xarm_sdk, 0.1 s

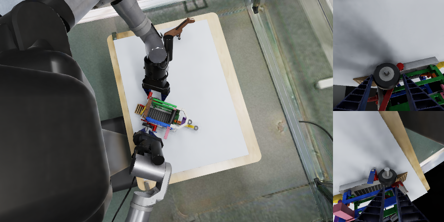R 143 34 82, -6 44 -90, -80 52 30, 23. L 218 172 34, -11 -49 -87, 82 -54 20, 60. Camera 211 -50 995, 4 16 -99, 97 -24 0
right.set_servo_cartesian([143.4, 34.3, 81.8, 161.2, 18.7, -129.6])
right.set_gripper_position(188)
left.set_servo_cartesian([217.9, 171.6, 34.1, 166.7, 27.2, 50.2])
left.set_gripper_position(496)

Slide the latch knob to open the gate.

right.set_servo_cartesian([143.1, 34.3, 81.7, 161.2, 18.7, -129.6])
right.set_gripper_position(182)
left.set_servo_cartesian([217.0, 175.0, 39.5, 167.0, 27.2, 50.3])
left.set_gripper_position(547)
